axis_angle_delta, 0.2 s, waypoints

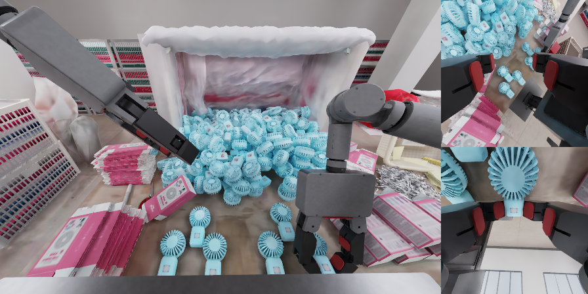R 266 -297 30, -50 3 -86, -1 -100 -2, 22. L 440 106 320, 13 -58 -80, -71 -62 34, 106. Base. Head 0 35. Camera 129 -2 556, 81 -1 -58, -1 -100 0

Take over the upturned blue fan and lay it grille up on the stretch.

right position: 0.0 0.0 -0.2; rotation: 0.79 -0.38 0.47 0.1; gripper: 5.4
left position: 0.0 0.0 0.0; rotation: 0.11 -0.45 -0.88 0.1
base: 0.0 0.0 0.0
head: 0.0 -0.1
